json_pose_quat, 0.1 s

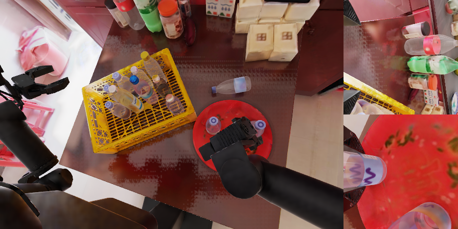R 330 -305 76, 32 -38 -87, 75 66 -1, 56. L 375 452 235, 76 -28 -58, -35 -94 -1, 103. Camera 195 -181 731, 19 27 -94, 25 -94 -22
{"right": {"position": [0.330, -0.305, 0.076], "rotation": [0.232, 0.399, 0.880, -0.109], "gripper": 0.056}, "left": {"position": [0.375, 0.452, 0.235], "rotation": [0.078, 0.875, -0.159, 0.450], "gripper": 0.103}}

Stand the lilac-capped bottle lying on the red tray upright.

{"right": {"position": [0.332, -0.306, 0.071], "rotation": [0.233, 0.400, 0.879, -0.110], "gripper": 0.015}}
